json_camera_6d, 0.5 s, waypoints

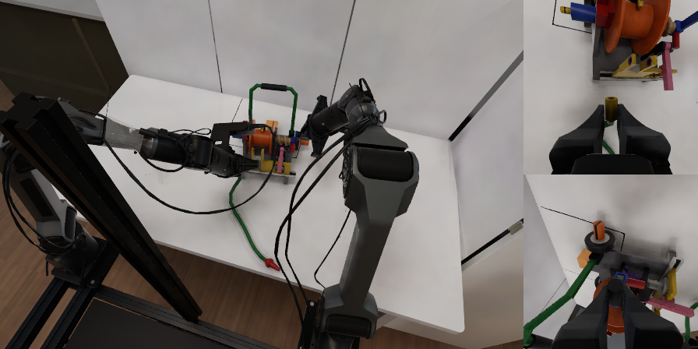R 121 -111 879, -38 18 91, -14 96 -25, 15. L -61 -15 827, 31 14 94, 95 2 -31, 14. Camera 799, 0 -57 -82
{"right": {"position": [0.121, -0.111, 0.879], "rotation": [0.914, 0.225, 0.338, -0.144, 0.957, -0.251], "gripper": 0.015}, "left": {"position": [-0.061, -0.015, 0.827], "rotation": [0.058, -0.991, 0.125, 0.949, 0.016, -0.314], "gripper": 0.014}}

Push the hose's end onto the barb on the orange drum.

{"right": {"position": [0.121, -0.111, 0.879], "rotation": [0.913, 0.227, 0.338, -0.144, 0.957, -0.252], "gripper": 0.000}, "left": {"position": [-0.008, -0.064, 0.823], "rotation": [0.042, -0.999, 0.012, 0.918, 0.034, -0.396], "gripper": 0.000}}
